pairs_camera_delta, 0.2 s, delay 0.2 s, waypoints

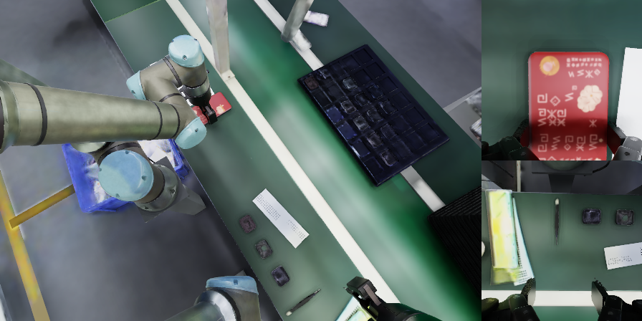R 252 298 478, 0 27 96, -54 -81 22, 66. L -129 -173 835, 0 27 96, -56 -80 22, 83. Camera 765, 0 -27 -96

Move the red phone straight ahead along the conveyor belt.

R: position x=+0 y=+1 z=+0 grip=-1 | L: position x=+0 y=-6 z=-22 rotation rx=-0.1 ry=-0.2 rz=+0.0 grip=-40
